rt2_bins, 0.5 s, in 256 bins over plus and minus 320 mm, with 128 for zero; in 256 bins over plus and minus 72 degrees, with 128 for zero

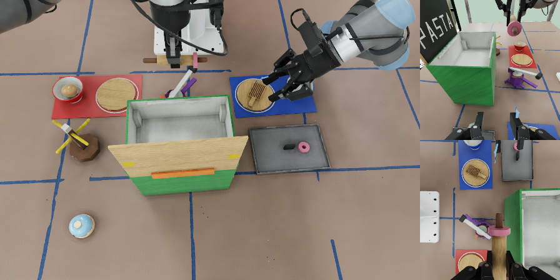R 405 -30 307, 0 -1 -100, 100 0 0, 24. L 436 215 218, 12 -72 -68, -99 -12 -6, 50. Camera 844 2 810, -41 7 -91, 6 100 4

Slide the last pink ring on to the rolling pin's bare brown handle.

0 128 128 128 128 128 63 255 150 164 97 182 136 126 111
